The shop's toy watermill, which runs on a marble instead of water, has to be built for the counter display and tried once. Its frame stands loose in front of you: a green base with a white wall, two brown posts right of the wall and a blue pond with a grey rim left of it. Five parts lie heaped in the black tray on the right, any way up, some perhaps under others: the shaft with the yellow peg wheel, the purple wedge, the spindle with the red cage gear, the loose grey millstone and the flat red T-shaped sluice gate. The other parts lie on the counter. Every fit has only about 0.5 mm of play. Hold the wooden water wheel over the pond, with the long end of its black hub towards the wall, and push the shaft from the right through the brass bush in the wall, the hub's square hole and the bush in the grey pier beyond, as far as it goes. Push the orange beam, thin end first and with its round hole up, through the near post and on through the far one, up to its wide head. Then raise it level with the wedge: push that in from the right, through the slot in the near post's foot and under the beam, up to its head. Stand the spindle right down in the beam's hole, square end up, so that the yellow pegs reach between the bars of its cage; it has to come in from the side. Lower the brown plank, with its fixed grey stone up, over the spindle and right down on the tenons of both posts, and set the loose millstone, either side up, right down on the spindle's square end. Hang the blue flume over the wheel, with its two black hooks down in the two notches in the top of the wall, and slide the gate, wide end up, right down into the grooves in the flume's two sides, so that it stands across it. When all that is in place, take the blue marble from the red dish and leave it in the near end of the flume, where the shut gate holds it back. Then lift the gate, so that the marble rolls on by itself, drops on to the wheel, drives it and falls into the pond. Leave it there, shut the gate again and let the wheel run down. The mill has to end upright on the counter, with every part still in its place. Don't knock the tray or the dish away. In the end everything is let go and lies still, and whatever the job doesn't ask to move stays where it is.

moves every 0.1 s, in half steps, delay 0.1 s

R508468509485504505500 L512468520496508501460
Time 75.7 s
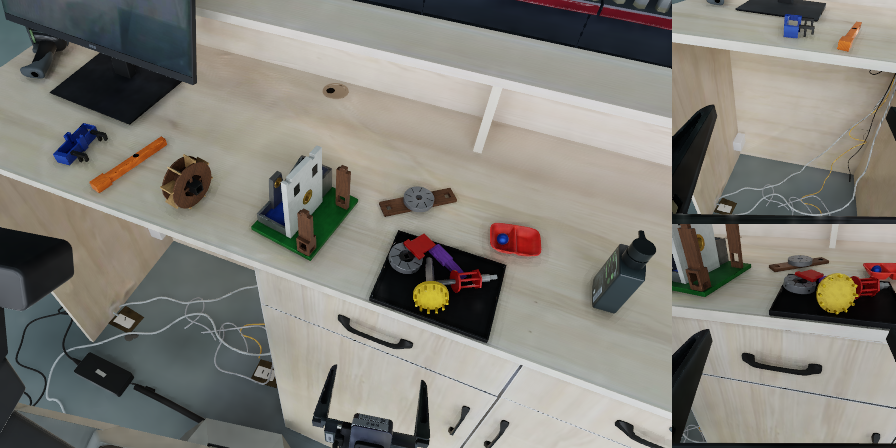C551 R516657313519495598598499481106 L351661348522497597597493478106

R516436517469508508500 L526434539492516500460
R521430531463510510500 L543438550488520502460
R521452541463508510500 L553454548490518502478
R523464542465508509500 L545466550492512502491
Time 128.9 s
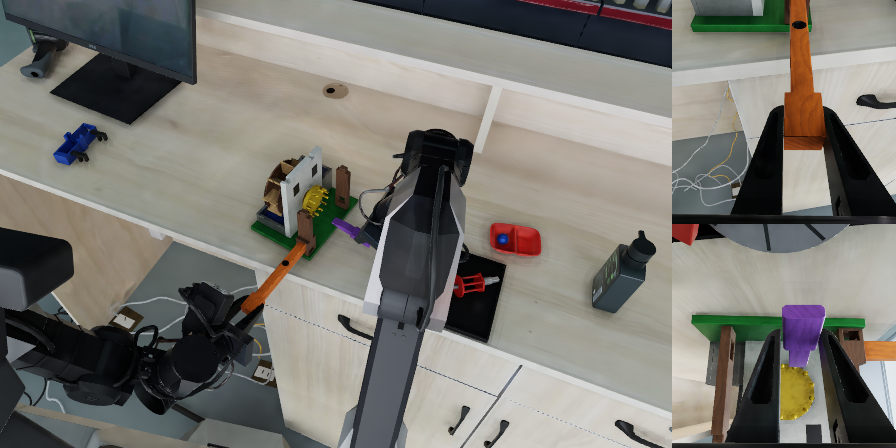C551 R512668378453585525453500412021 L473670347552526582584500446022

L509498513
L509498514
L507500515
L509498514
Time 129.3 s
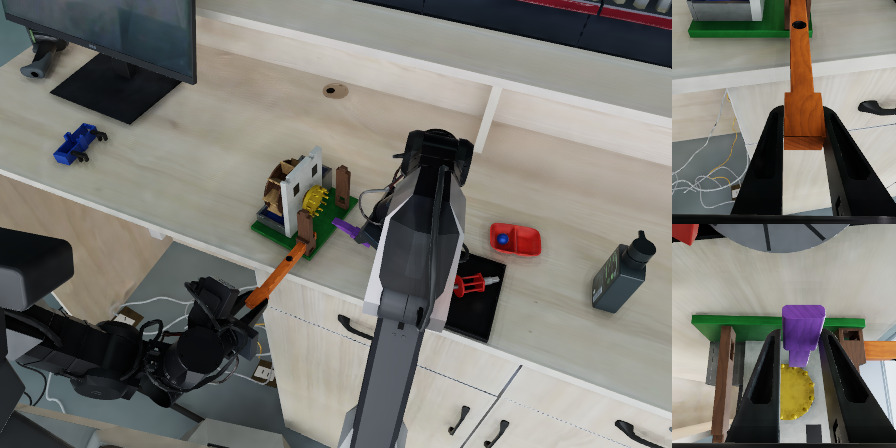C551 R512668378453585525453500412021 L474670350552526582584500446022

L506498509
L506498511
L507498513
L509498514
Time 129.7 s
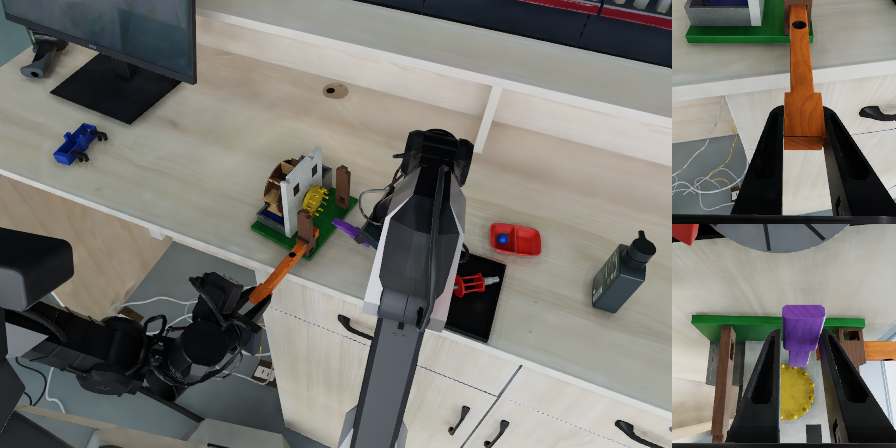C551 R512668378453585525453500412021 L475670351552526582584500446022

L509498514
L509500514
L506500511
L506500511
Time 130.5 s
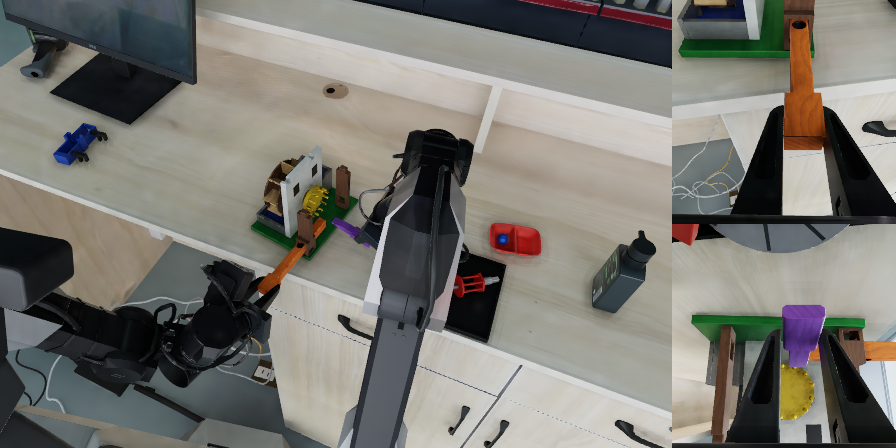C551 R512668378453585525453500412021 L478670356552526582585500447022

L509500513
L509502513
L509500513
L509498513
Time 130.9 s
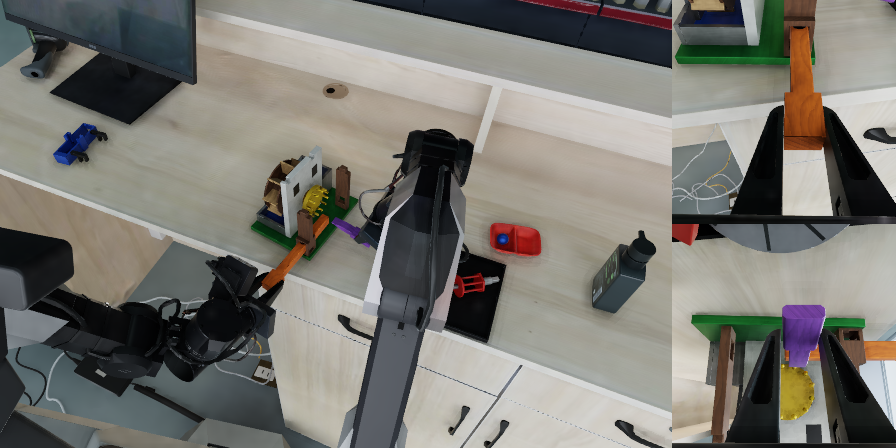C551 R512668378453585525453500412021 L479670358552526582585500447022

L506498509
L506498509
L506500511
L507500515
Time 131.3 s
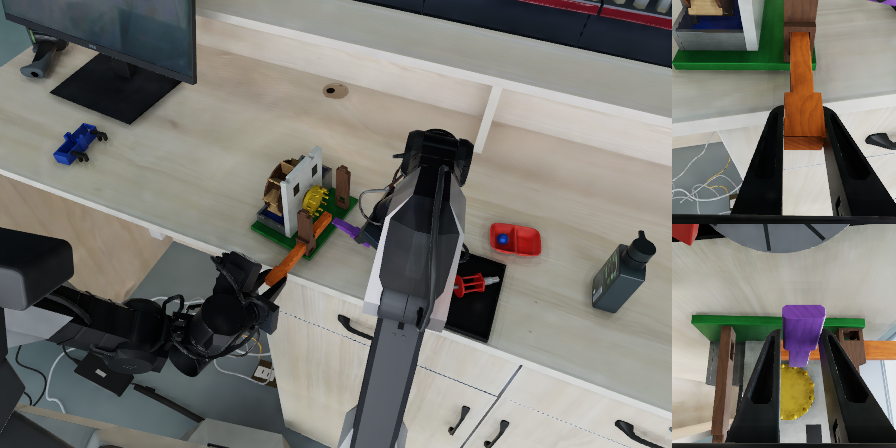C551 R512668378453585525453500412021 L481670360552526582584500446022

L509498514
L509498514
L506498511
L506498511
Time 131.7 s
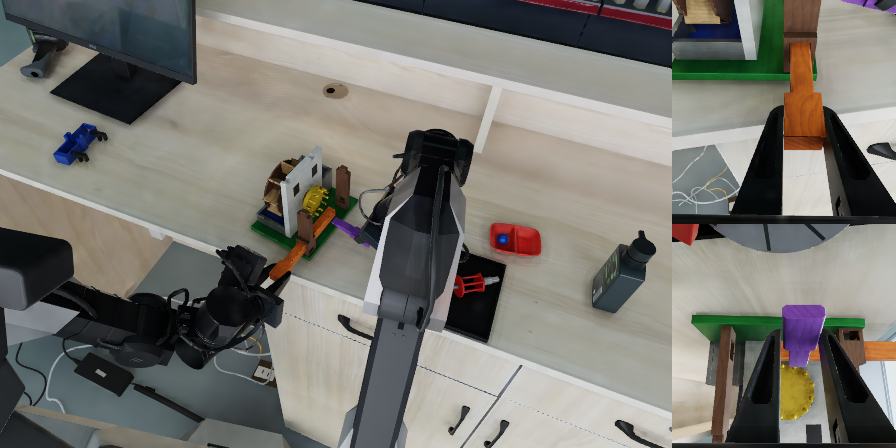C551 R512668378453585525453500412021 L482670362552526582585500447022

L508498511
L507498513
L507500513
L509500513
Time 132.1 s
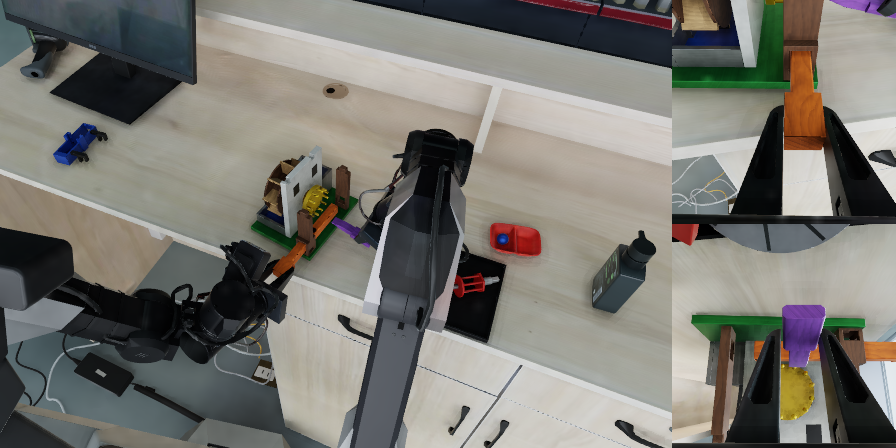C551 R512668378453585525453500412021 L483669364552526582584500447022

L509498513
L509498514
L509498514
L509500513
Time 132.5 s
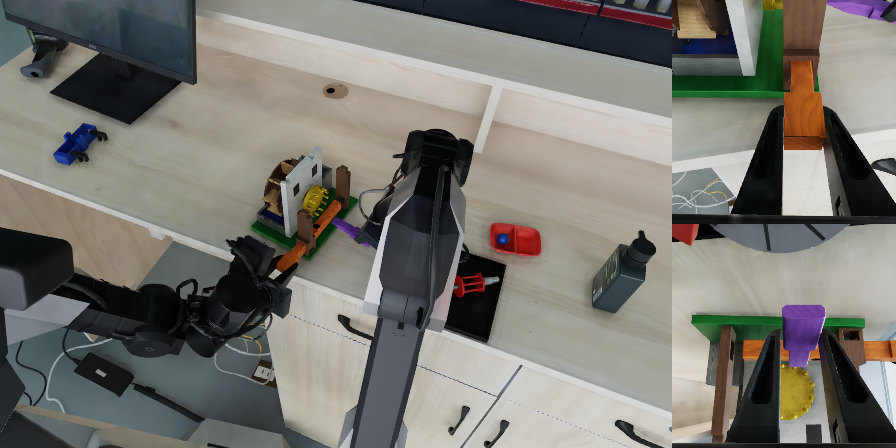C551 R512668378453585525453500412021 L485669366552526582585500447022

L506500507
hold
hold
hold
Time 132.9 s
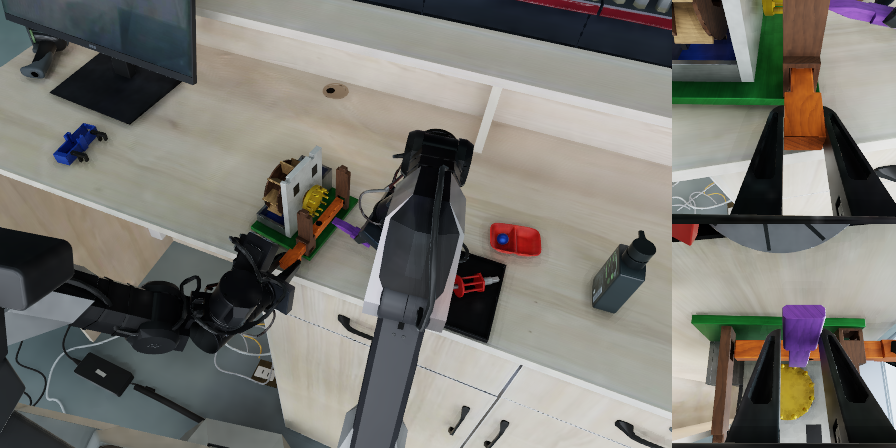C551 R512668378453585525453500412021 L485670367551526582585500447022

hold
L503500504
L503500505
L504500507
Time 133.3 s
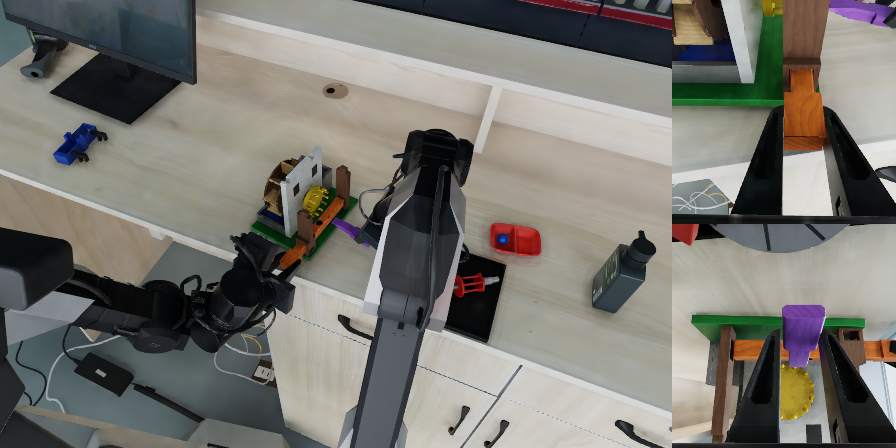C551 R512668378453585525453500412021 L486670368552526582585500447022

L505500505
L505500505
L506500507
L508500511
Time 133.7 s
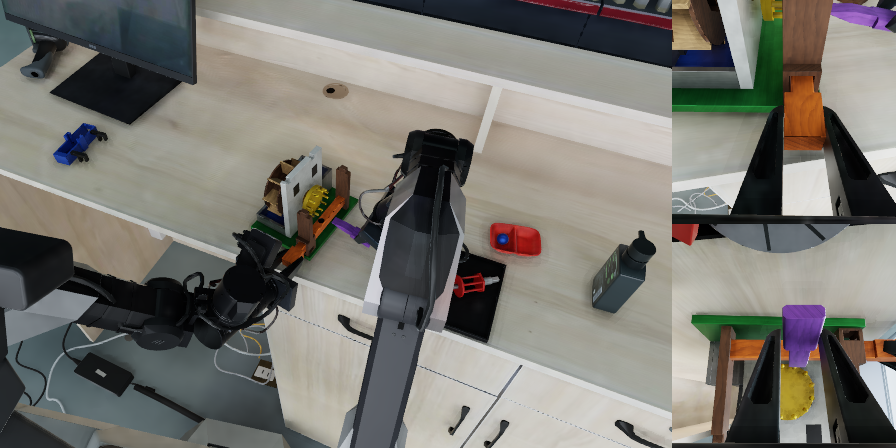C551 R512668378453585525453500412021 L487670369551526582585500447022

L511500512
L508500509
L505500505
L505500505
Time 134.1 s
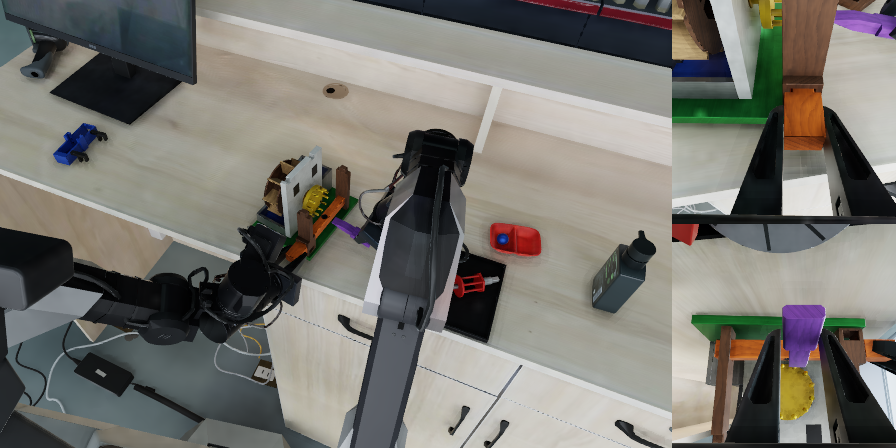C551 R512668378453585525453500412021 L488670371551526582585500447022

L505500505
L500500500
hold
hold
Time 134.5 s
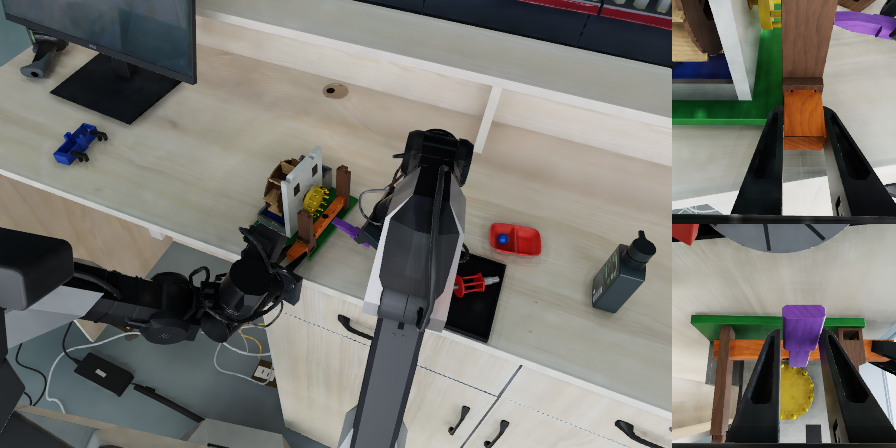C551 R512668378453585525453500412021 L488669371551526582585500447022

hold
hold
L500496498500500500514
L498494492500500500513
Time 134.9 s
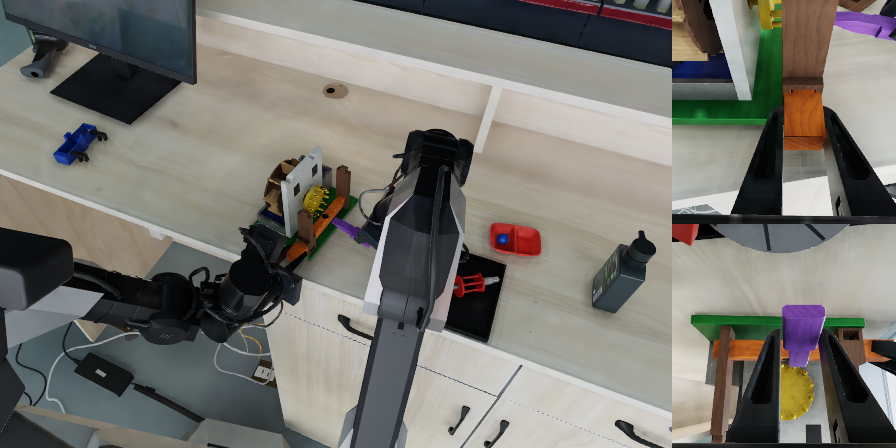C551 R512668378453585525453500412021 L488670371552526582584500447025

L497498495500500502508
L497500496
L497500496
L497500496
hold
L497500496
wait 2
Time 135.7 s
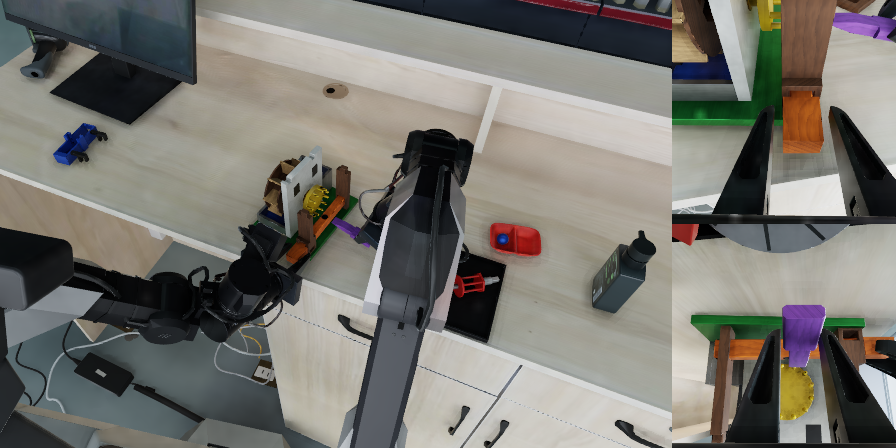C551 R512668378453585525453500412021 L488669371552526582584500446034

hold
hold
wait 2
R500500469497500496490 L491490486
R498500441497502495490 L482482471
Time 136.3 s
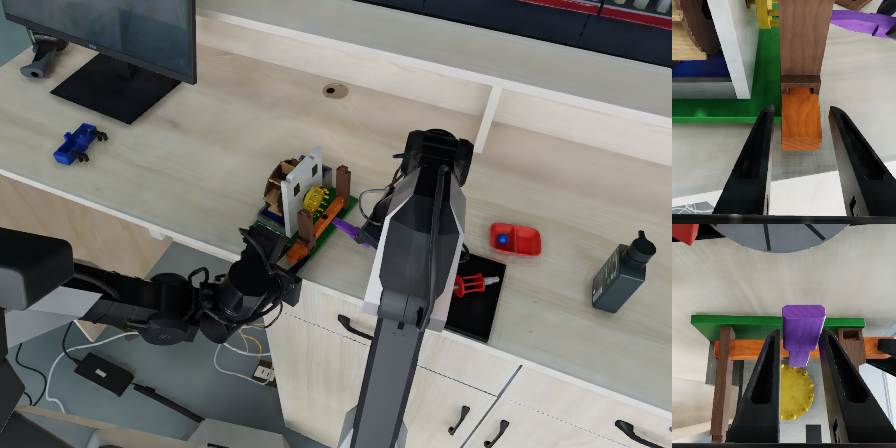C551 R512669377453585524453499412021 L487669370551526582585501447034

R498496431497504495490 L481476467
R493494444498504490490 L486472472497508496500
R486502454495506487490 L490472482495514497500
R482510473492506483490 L496474493497520496500
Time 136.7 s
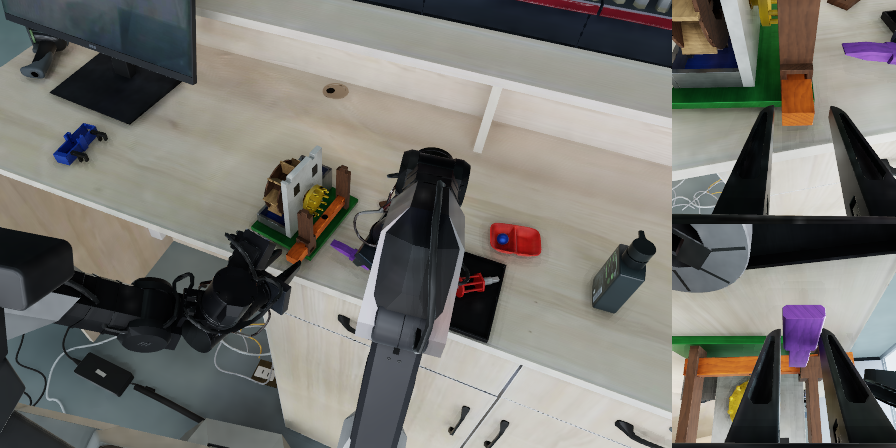C551 R511671366460589522449498414021 L484665364555527579582500442034

R480510490492504481490 L501476504497524496500
R480508504495504485490 L499478515497528496500
R481506506495504487490 L499474516499530494500
R487504507496502491490 L497468513502530491540
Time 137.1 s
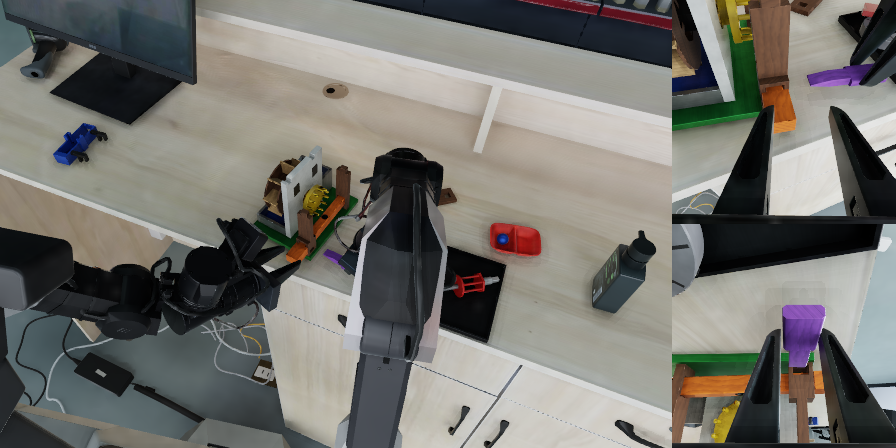C551 R508672365471594518445500416021 L486660363572527564567497426034

R489500504 L494466509504532491540
R493500504 L489468506505530493531
R494504499 L487468505507524493512
R496504499 L488474502505518495500
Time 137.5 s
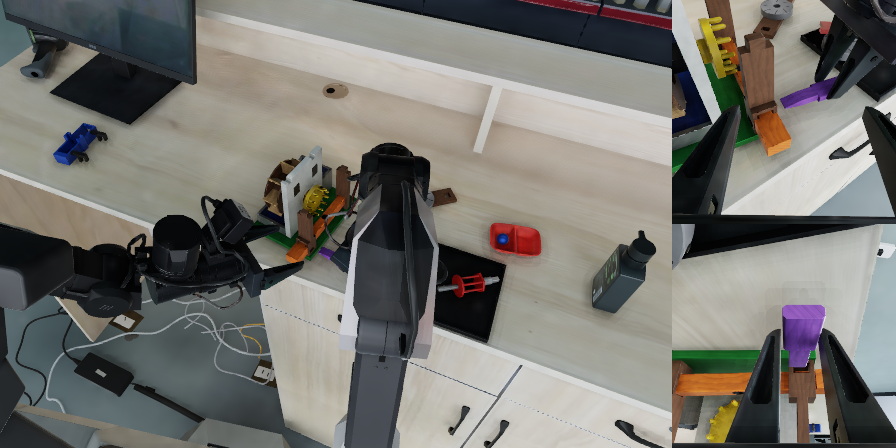C551 R506672366473594519445501416021 L485653362586521547548497412079

R498502498 L490482502505514495500
R498502500 L491484504505510495500
L493486504504510497500
R498504498 L492486502504510497500
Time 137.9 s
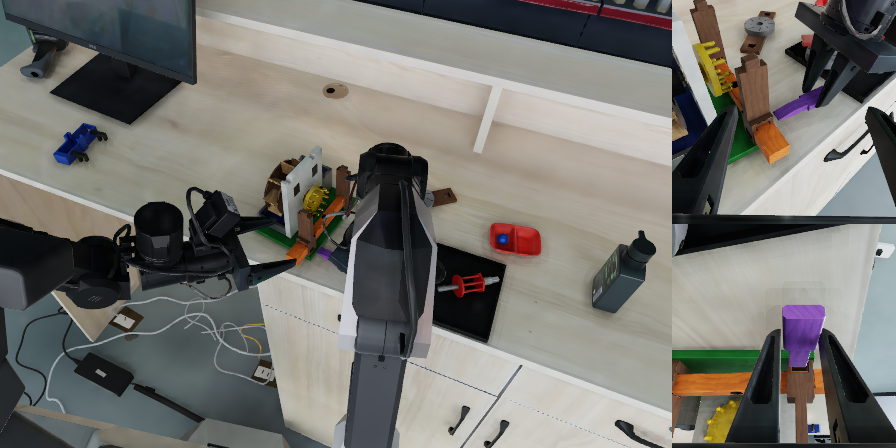C551 R505672366473594518445500416021 L484651361591518539539499408079

L493482504505510495500
L493486504504510497500
L495492505
L497496507
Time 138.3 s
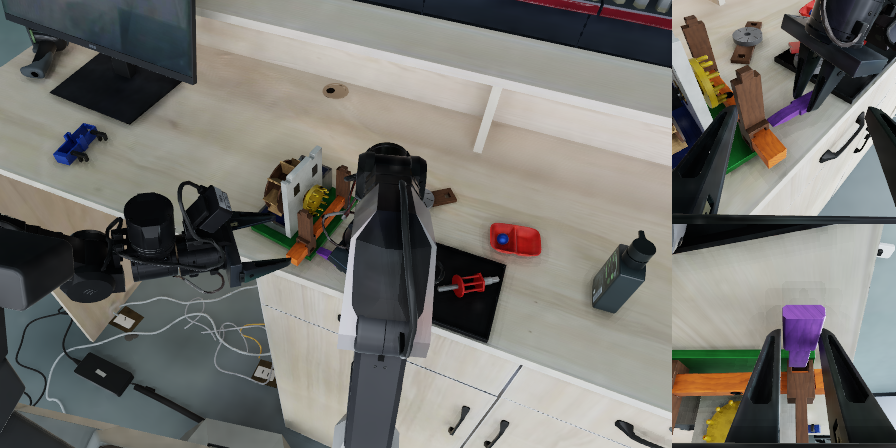C551 R505672366473594519445501416021 L483648361593515533534500406079

L499498504
L499500504
L499500504
L499500504
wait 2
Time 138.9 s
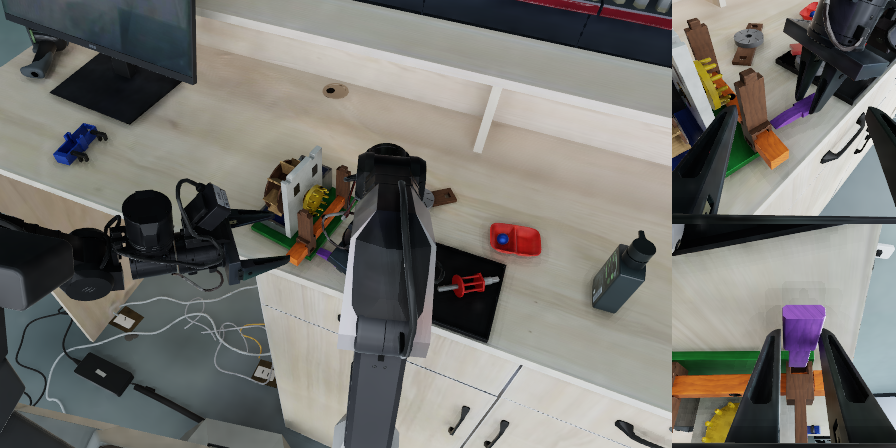C551 R505672366473594518445501416021 L483648362593515533534500406079

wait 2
R494500501500498500490
R490502502500494502490
R493502504
R495500505
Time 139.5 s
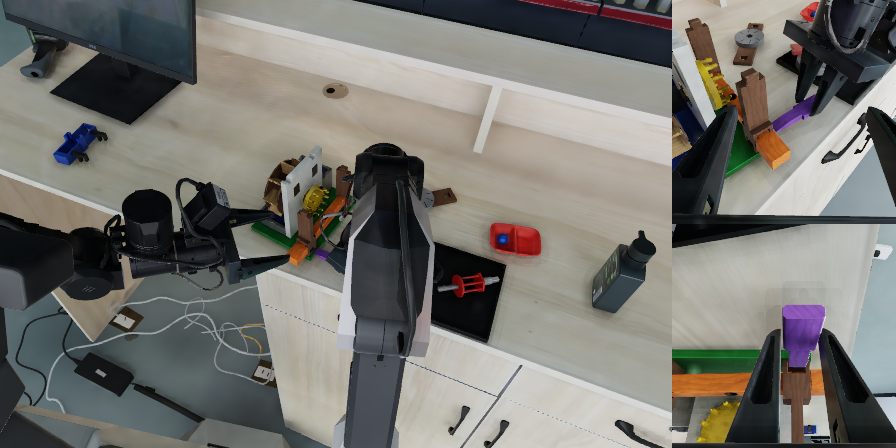C551 R504673366472594518447500415021 L483648362593515533534500406079

R495500505
R493500506
R496500503
hold
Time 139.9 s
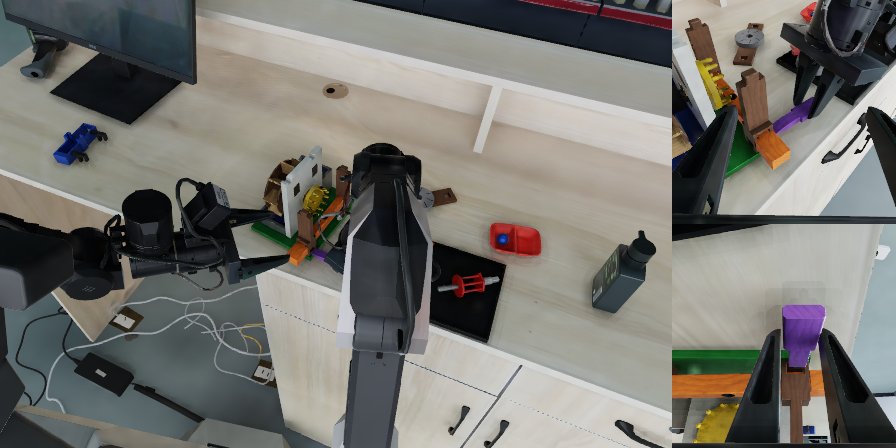C551 R503673366472594517447500415021 L483648362593515533534500406079

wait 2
R504498499
R509498496
R511498496
R506498499
R498500502
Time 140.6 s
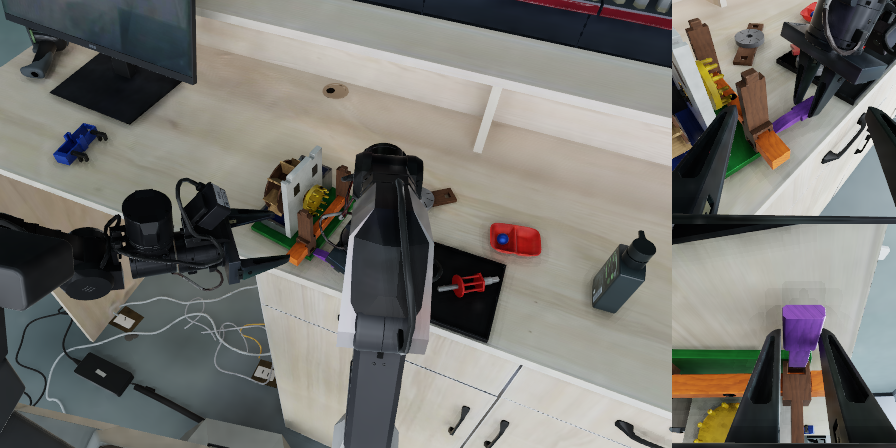C551 R504673366472594518448500415021 L483648362593515533534500406079

R495500503
R495500505
R496500503
R498500502
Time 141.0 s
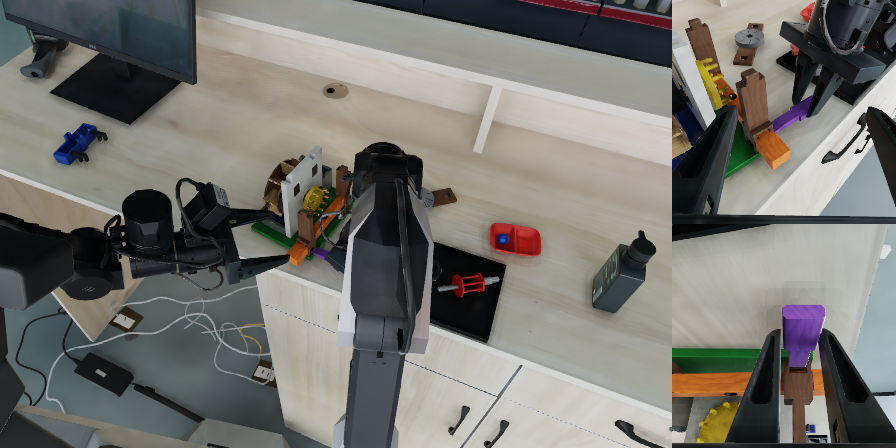C551 R504673367472594518447500415021 L483648362593515533534500406079

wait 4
R503500495
R506498491
R506498491
R503500495
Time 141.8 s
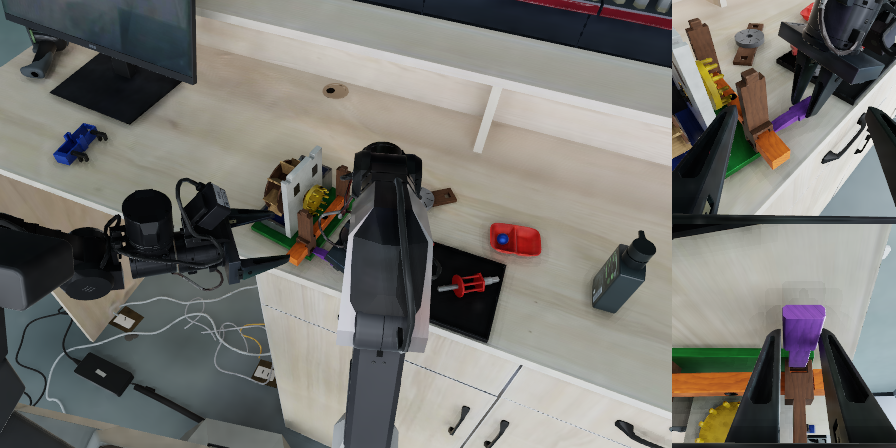C551 R504673367472594517448500415021 L483648362593515533534500406079

R500502500
R498502502
R496502501
hold
hold
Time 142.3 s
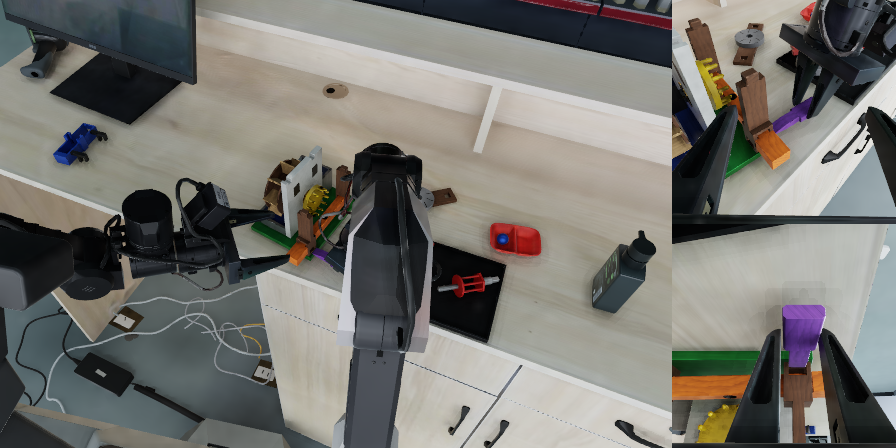C551 R504673367472594517447500415021 L483648362593515533534500406079

hold
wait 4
R504496499
R509492496
R509494496
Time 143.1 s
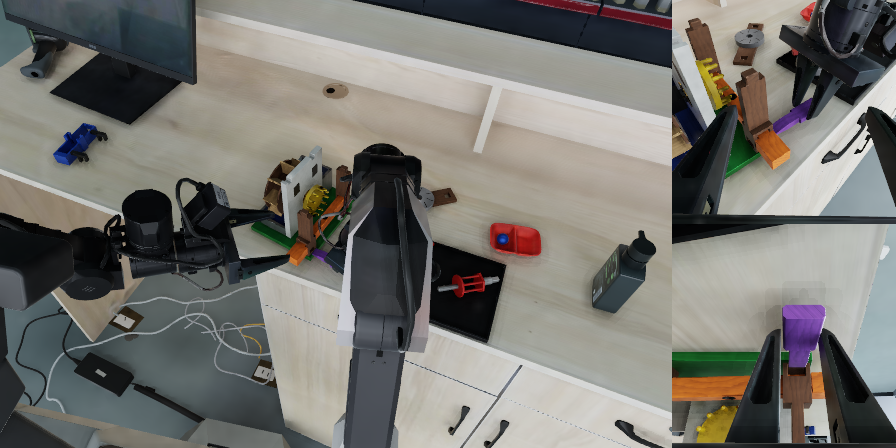C551 R504674366472594516448499415021 L483648362593515533534500406079

R504496501
R499496504
R496498503
R496500503
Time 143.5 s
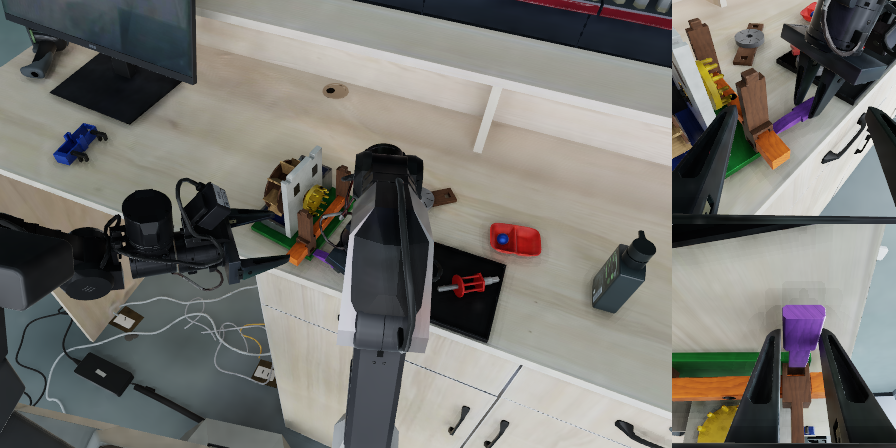C551 R504673366472594517447499415021 L483648362593515533534500406079

hold
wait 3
R498498502
R496496503
R496498503
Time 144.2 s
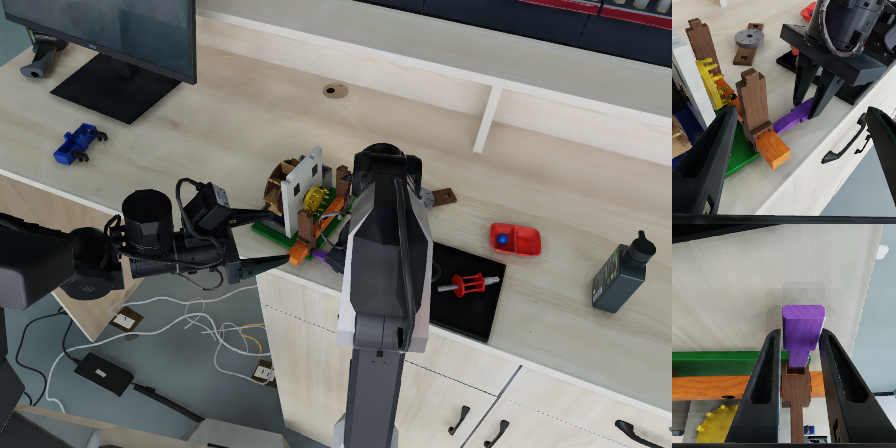C551 R503673367472594517447500415021 L483648362593515533534500406079

R496498503
R495500503
R493498506
R489498506
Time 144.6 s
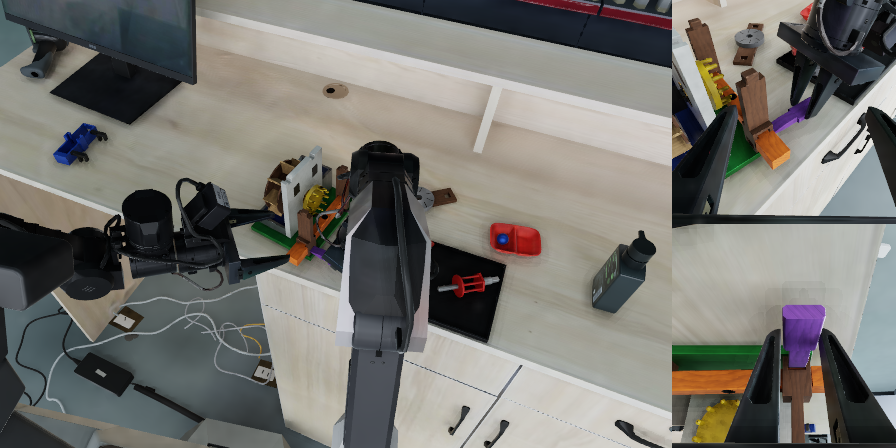C551 R503672367472594518447500415021 L483648362593515533534500406079

R487500507
R491502504
R487502507
R482502510
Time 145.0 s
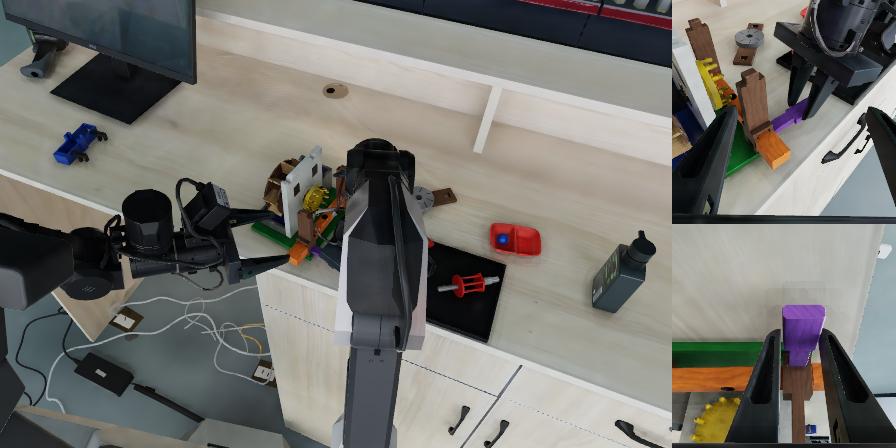C551 R502672367473595517446500416021 L483648362593515533534500406079

R478502515
R500500500500500500490
R500500500
hold
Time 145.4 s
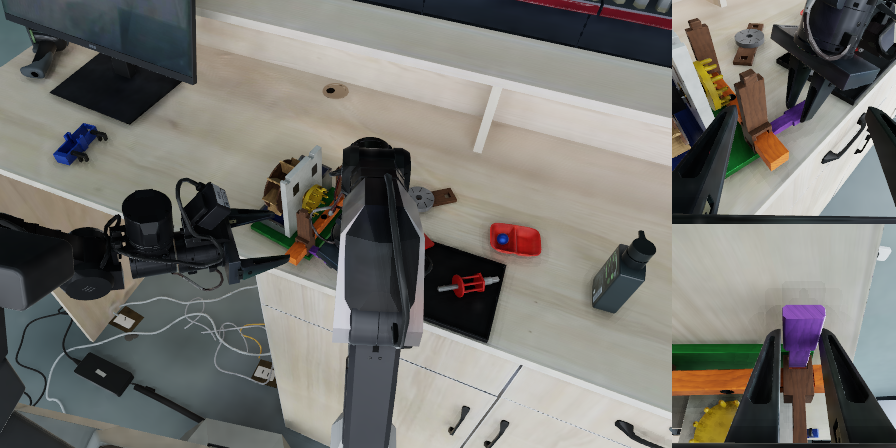C551 R501673368474595516446500416021 L483648362593515533534500406079

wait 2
R496500503
R491500506
R491500506
R489500506
R487498509
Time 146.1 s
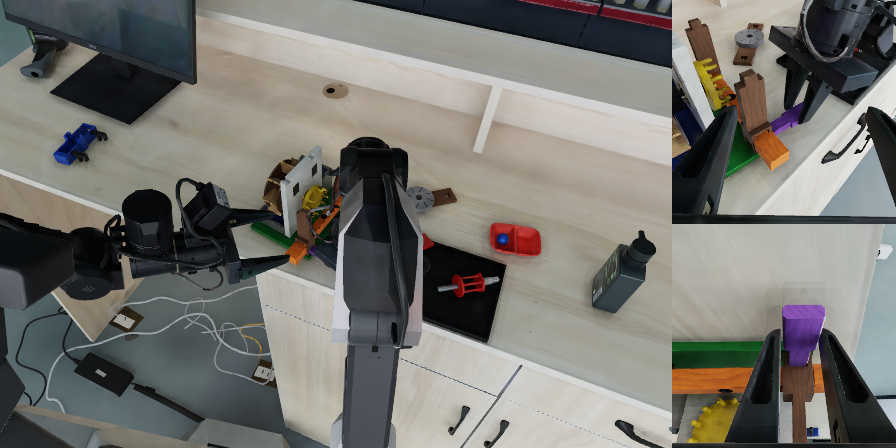C551 R500672368474595517446500416021 L483648362593515533534500406079

R487498509
R486498511
R484500511
R484500511
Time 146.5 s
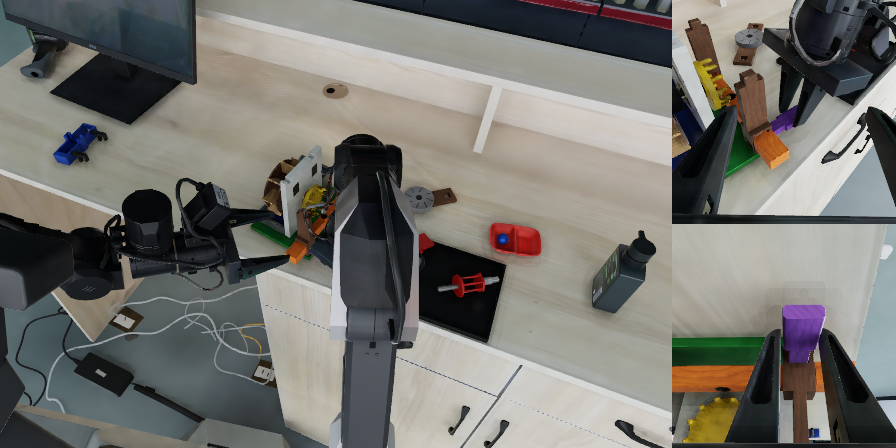C551 R498673370474595516446499416021 L483648362593515533534500406079

R482498512
R482498512
R487498509
R489498506
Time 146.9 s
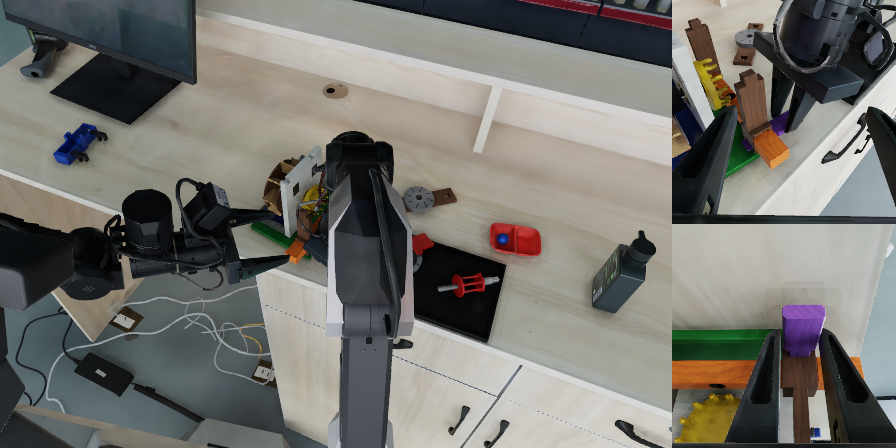C551 R496673371474595517446500416021 L483648362593515533534500406079

R491498506
R491496506
R491496506
R495498503
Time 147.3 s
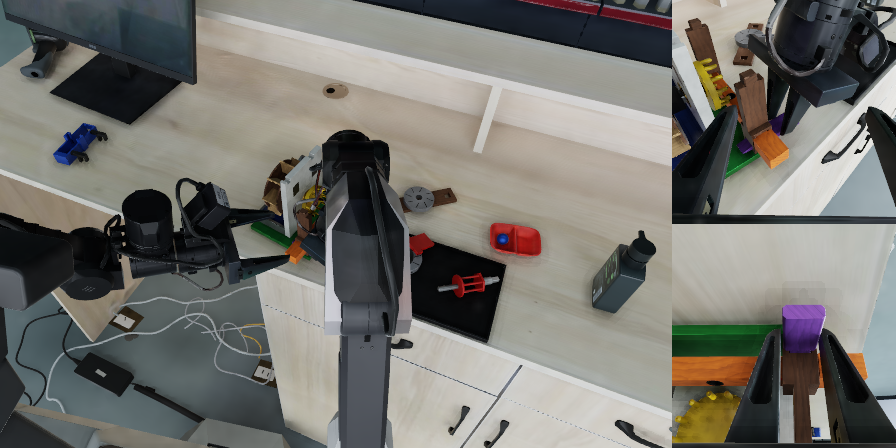C551 R495673372474595516446500416021 L483648362593515533534500406079

R495498503
R496498503
R496498503
R496498503
R496496503
R496496503
R496498503
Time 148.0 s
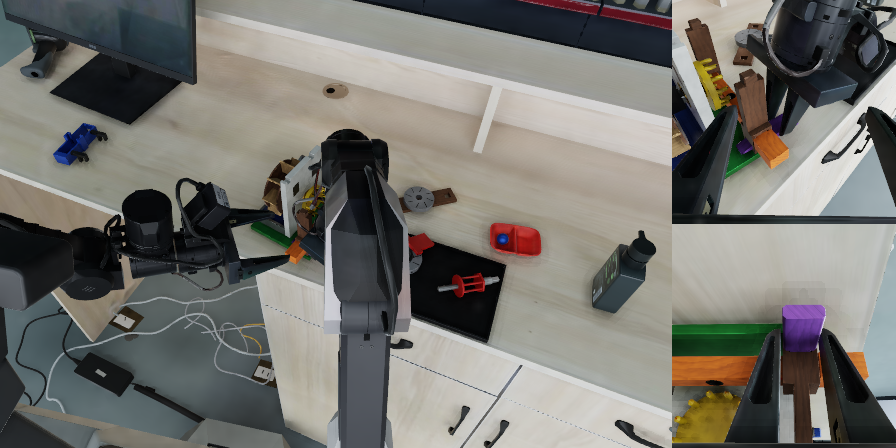C551 R495673372474595516446499416021 L483648362593515533534500406079

R496498503
R502500500500500500514
R507500496500500500513
R509502496500500500509
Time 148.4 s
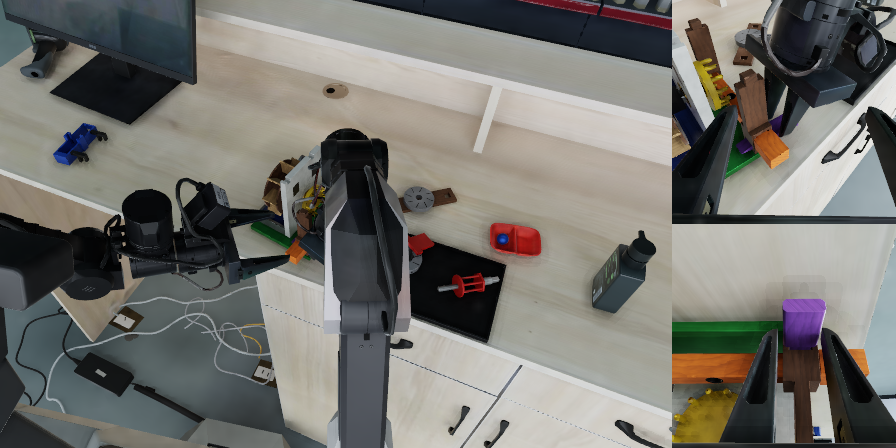C551 R494672373473595517446500416033 L483648362593515533534500406079

R509504494
R509504494
R509504492
R509504492
R509504492
R509504494
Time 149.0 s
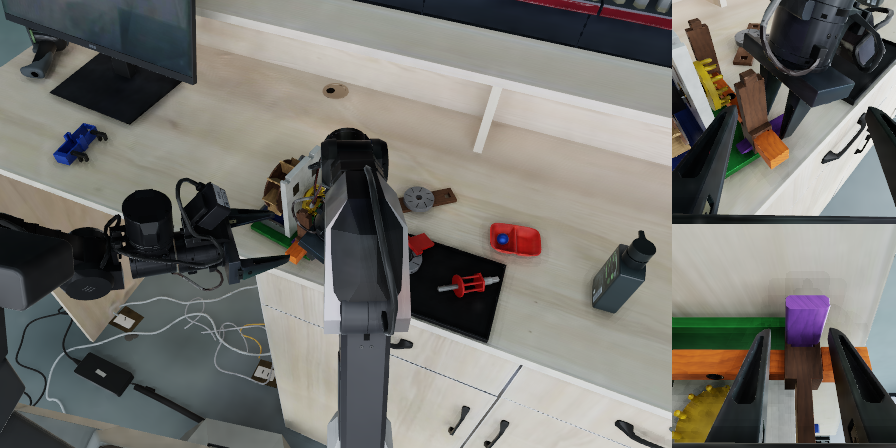C551 R494672373473595517446500416033 L483648362593515533534500406079

R505502497
R504502497
hold
hold
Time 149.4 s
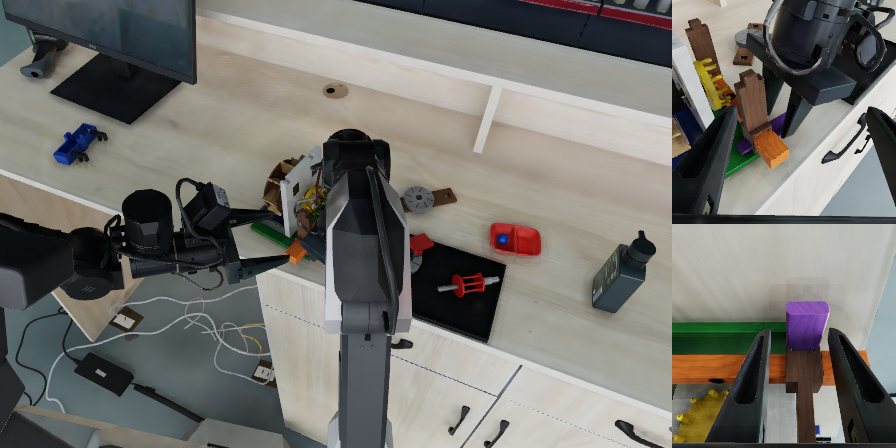C551 R495673372473595517446500416033 L483648362593515533534500406079

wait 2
R500500498500500498476
R500500500500500498476
R498500500500500500487
R498500502500500500489
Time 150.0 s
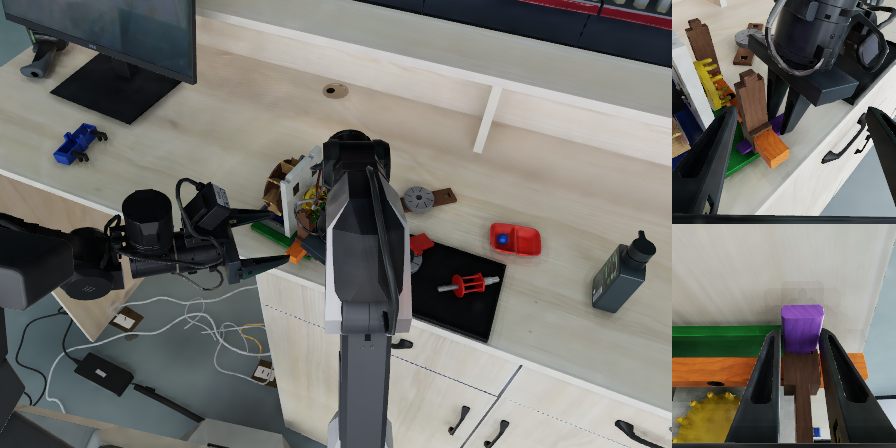C551 R495673372474595516446499416021 L483648362593515533534500406079

R500500502500500500489
R500500500500500500489
R498500500
hold
R495502503
R491502506
R493502506
R495500503
R496500503
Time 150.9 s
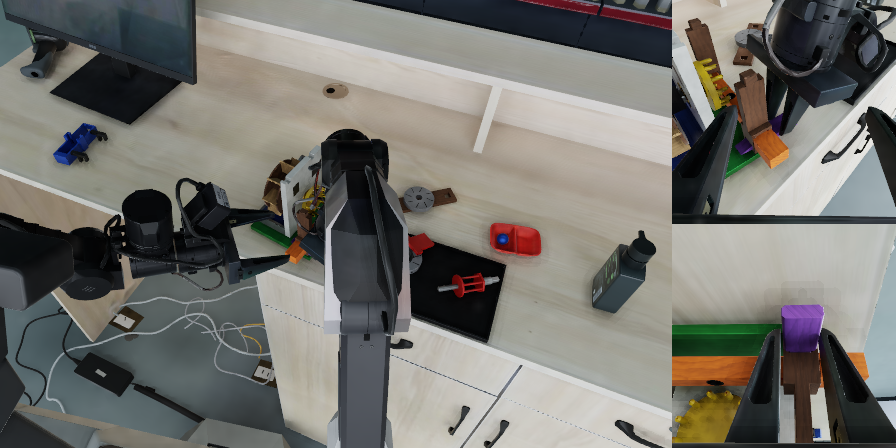C551 R495673372474595516446500416021 L483648362593515533534500406079

R496500503
R496500503
R496500503
R496500503
R496500503
R496500503
R496500503
R500498500500500502514
R505496497500498500513
R507498496500500500509
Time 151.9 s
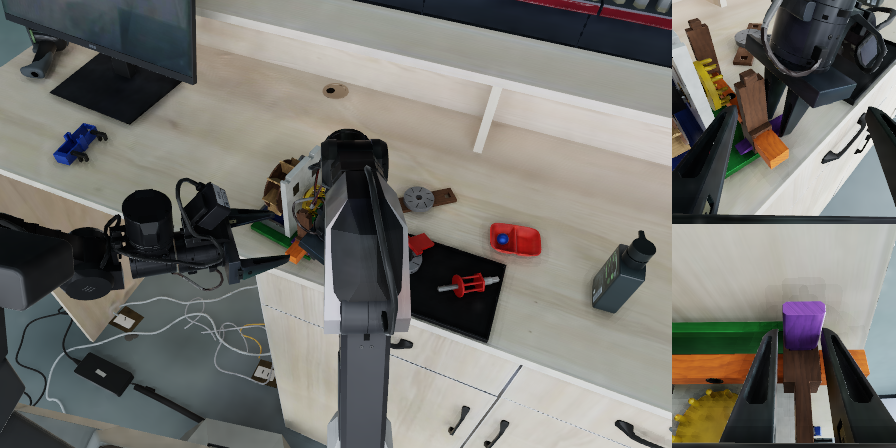C551 R494672373473595517446500416032 L483648362593515533534500406080

R509498494
R507500493
R507500493
R507500494
R507500493
R507500494
R505500495
R504500497
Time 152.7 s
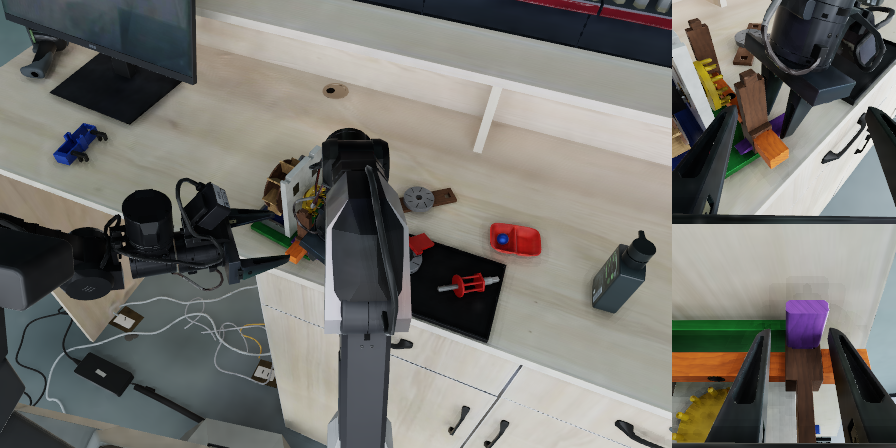C551 R495673372473595517446500416033 L483648362593515533534500406080

hold
hold
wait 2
R509474494
R516446491500500498500
